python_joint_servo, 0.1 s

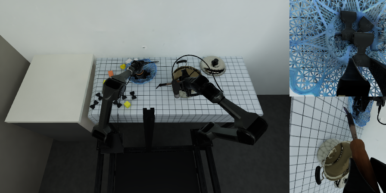R joints 38 66 -56 -17 50 -59, 257 -158 279, 56 17 -81, 78 21 59, 30. L joints -28 131 -98 6 44 -31, 462 70 45, 30 -11 -95, -4 -99 10, 32. Camera -197 43 1008, 46 1 -89, -3 -100 -2
right.servo_j([0.656, 1.155, -0.973, -0.297, 0.881, -1.026])
right.gripper.move(0.030)
left.servo_j([-0.492, 2.294, -1.717, 0.100, 0.766, -0.538])
left.gripper.move(0.032)

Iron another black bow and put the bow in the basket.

right.gripper.move(0.000)
left.servo_j([-0.499, 2.327, -1.725, 0.115, 0.734, -0.549])
left.gripper.move(0.000)
